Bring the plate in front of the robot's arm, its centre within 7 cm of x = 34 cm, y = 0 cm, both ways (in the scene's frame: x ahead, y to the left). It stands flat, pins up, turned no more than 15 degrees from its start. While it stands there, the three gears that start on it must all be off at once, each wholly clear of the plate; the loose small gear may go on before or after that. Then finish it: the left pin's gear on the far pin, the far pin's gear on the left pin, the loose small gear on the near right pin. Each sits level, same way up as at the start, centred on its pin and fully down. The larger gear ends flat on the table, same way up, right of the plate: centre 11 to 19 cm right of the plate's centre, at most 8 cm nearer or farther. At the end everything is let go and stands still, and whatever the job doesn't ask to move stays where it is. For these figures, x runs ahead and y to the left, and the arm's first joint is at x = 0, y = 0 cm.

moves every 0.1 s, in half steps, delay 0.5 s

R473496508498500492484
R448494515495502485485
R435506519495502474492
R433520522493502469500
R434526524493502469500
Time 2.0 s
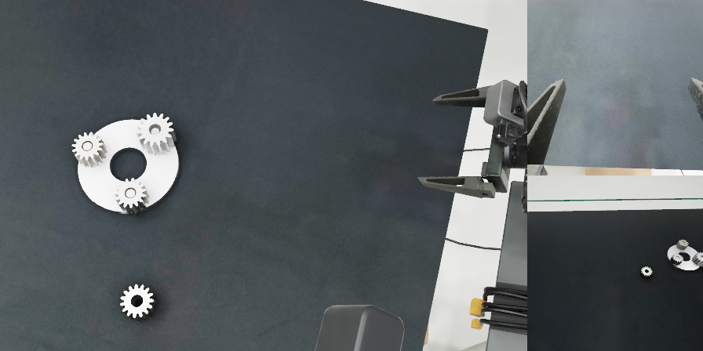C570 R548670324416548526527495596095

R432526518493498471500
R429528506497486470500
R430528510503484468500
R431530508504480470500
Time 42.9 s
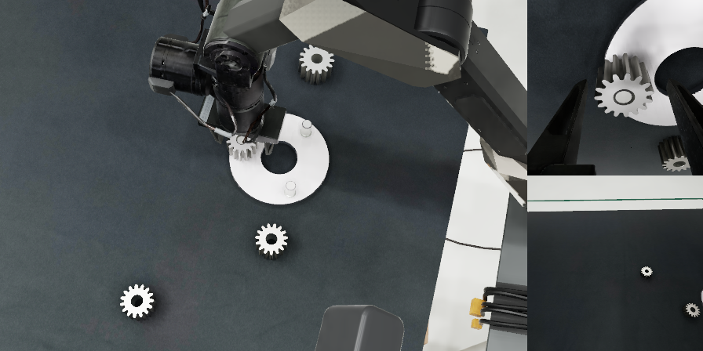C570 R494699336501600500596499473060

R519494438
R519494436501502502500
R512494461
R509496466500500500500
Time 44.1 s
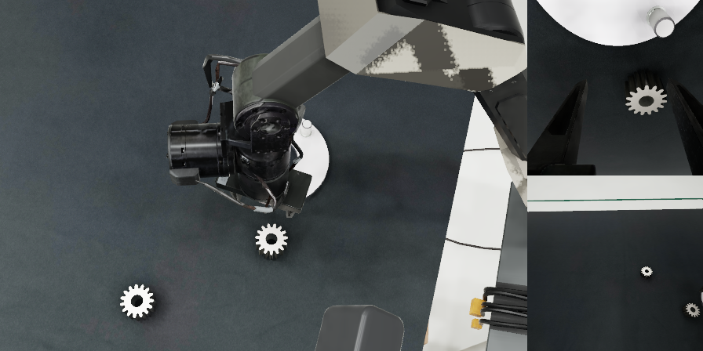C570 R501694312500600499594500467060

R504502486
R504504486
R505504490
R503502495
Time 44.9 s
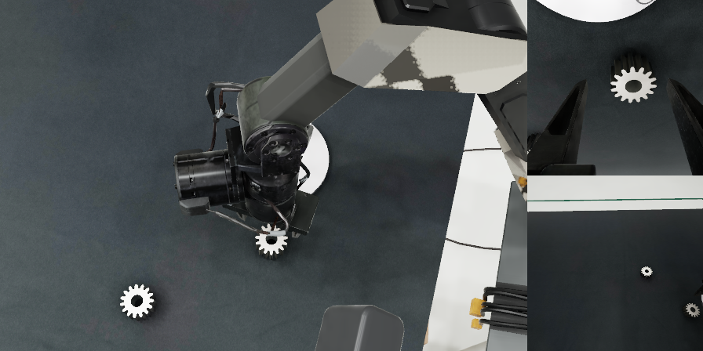C570 R502695306500600500594500465060

R502548479
R507548481
R505534490
R501518498
R500508500
R500504500500498500460
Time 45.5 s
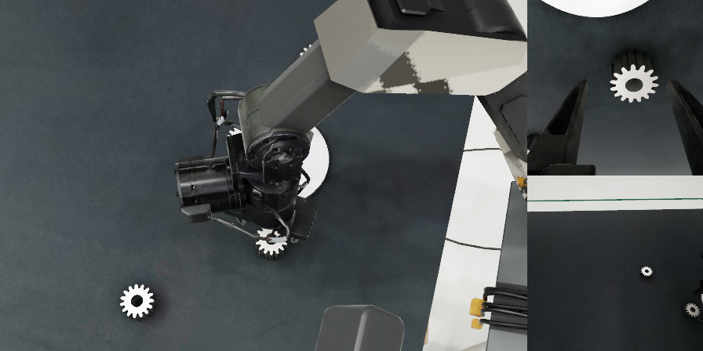C570 R502699304498600500594501465060

R500502500500498500460
R501502502500500500460
R499500502500500500460
R500500500500500500460
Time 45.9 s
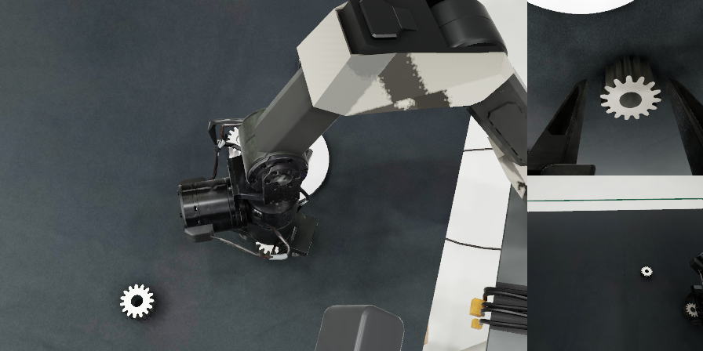C570 R502703303500600500594500466060

R500500500500500500460
R500490500
R500480500
R499468502512500497490
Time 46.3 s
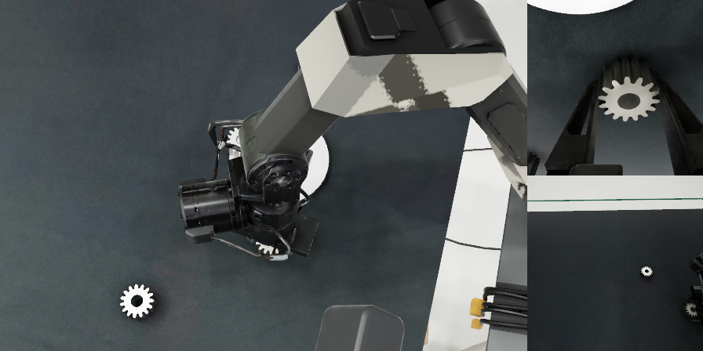C570 R503703302500600500594500466041

R494456502526500495490
R493456498531500491490
R497464497532500488490
R499470498533498486490
R500472500535498485490
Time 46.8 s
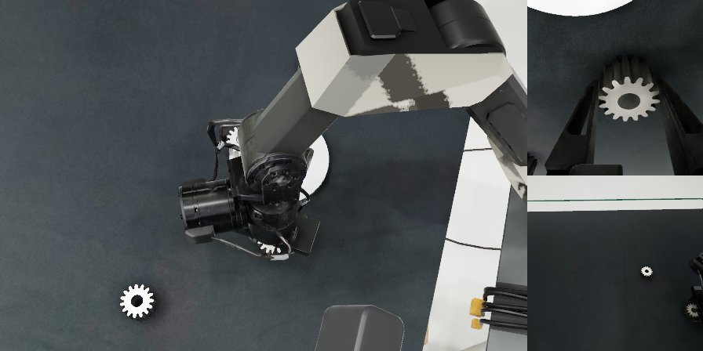C570 R503702303502600502594499466041

R503482510535498485490
R507492517535498485490
R511500522522498489490
R507506517508498493490
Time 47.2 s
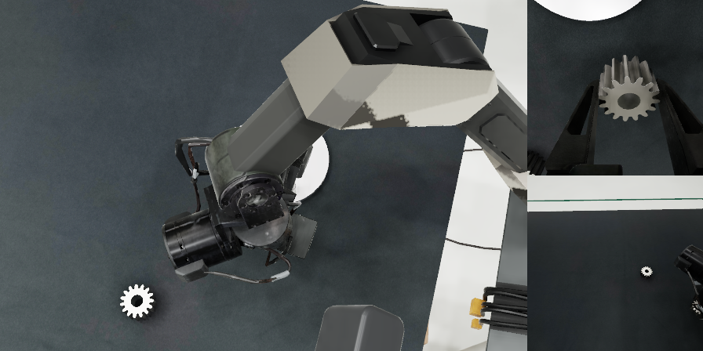C570 R503694304509597525593501464041

R508500519
R506498519504500499490
R506496519
R504496520504500501490
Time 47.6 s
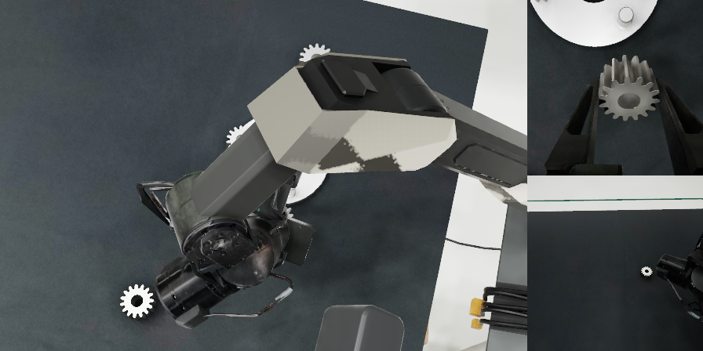C570 R504691307517587546593501464041

R506496519
R505496515
R503492510
R500490506
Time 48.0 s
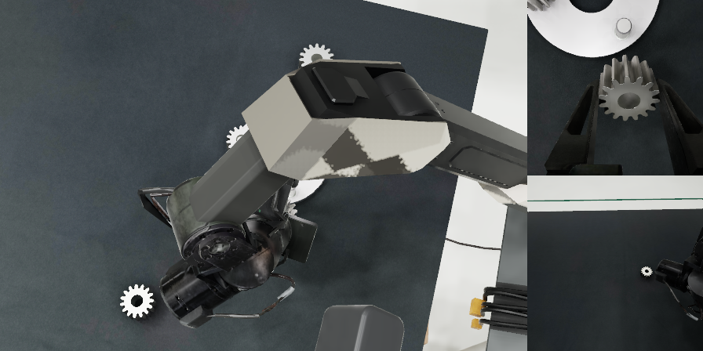C570 R506692309519585549594499465041

R499492504
R499492504
R499492504
R501494504
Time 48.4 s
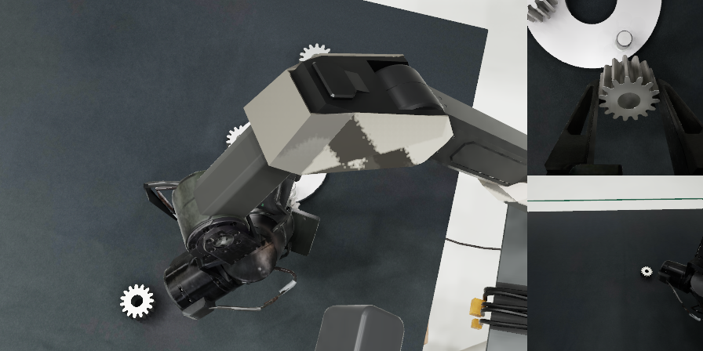C570 R506693312519584550594499465041

R501496502
hold
hold
hold
R506508515
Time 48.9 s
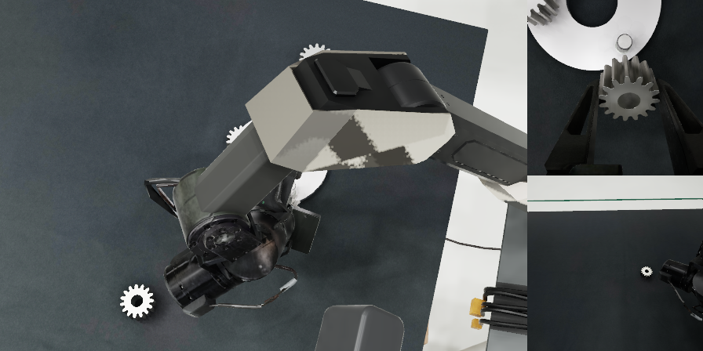C570 R506692312519584550594500465041

R512514528502500499490
R515512531
R511508524
R507506517
R505506515
R504506513
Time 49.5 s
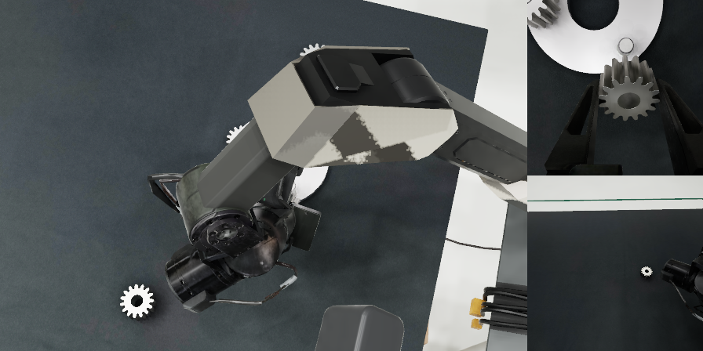C570 R507693314519584551594500466041

R504506513
R505506509487500504490
R507506510471502508490
R507504510467504514490
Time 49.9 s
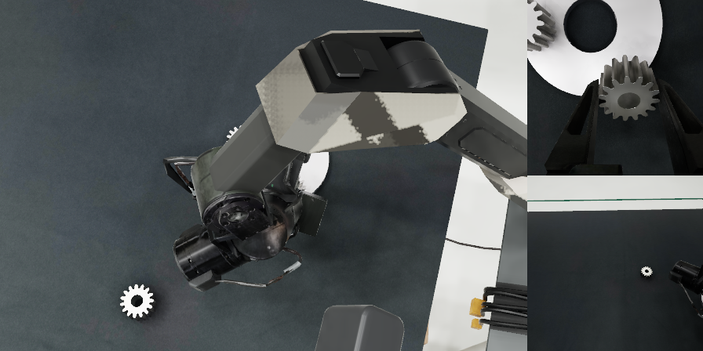C570 R509695319519584551594500465041

R505504511467504514490
R507506508467504514490
R504506507467504514490
R504510505466502512490
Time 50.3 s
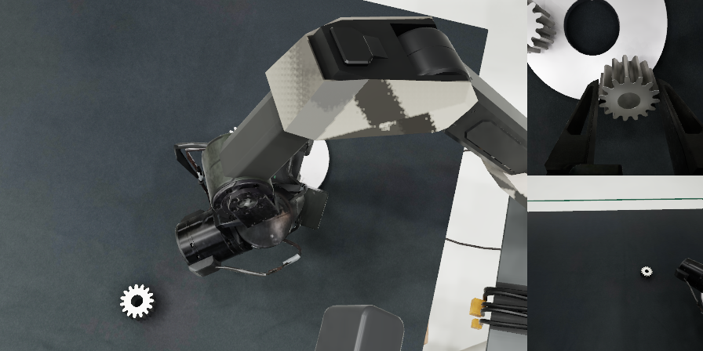C570 R509696319516588545594500467041

R502514501464502513490
R502516501479502508490
R502514501493502504490
R500516500
